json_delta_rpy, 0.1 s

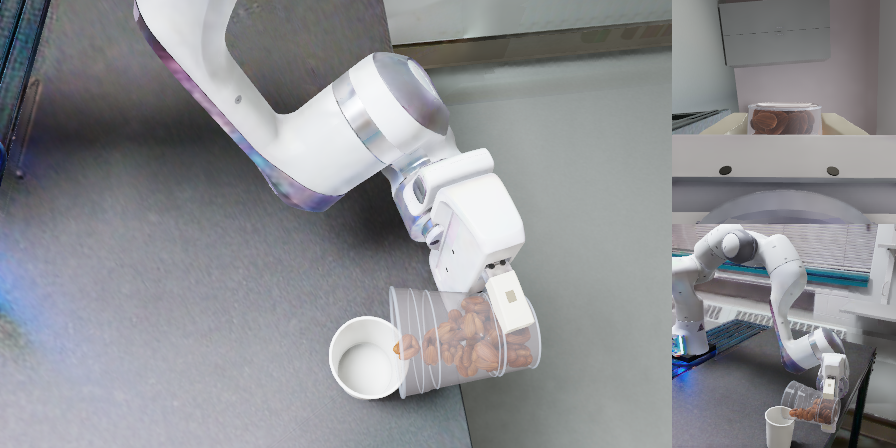R 699 -287 152, 22 -97 1, -7 0 100, 69. Camera 540 -390 580, 4 45 -89, 100 -8 0

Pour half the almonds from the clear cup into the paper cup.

{"arm": {"position": {"x": 1.6, "y": 0.2, "z": -2.9}, "rotation": {"roll": 0.1, "pitch": 2.0, "yaw": 0.0}, "grip": 0.81}}
